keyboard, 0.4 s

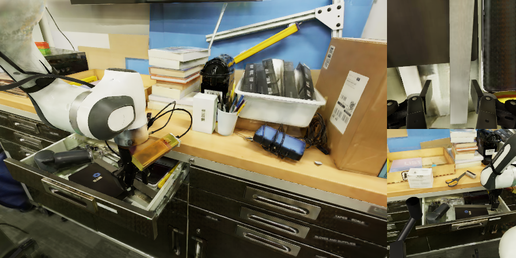R -154 436 430, 1 100 -2, 56 1 83, 52. Camera 329, 2 47 88, 100 -3 0

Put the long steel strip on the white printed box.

> d1 x44
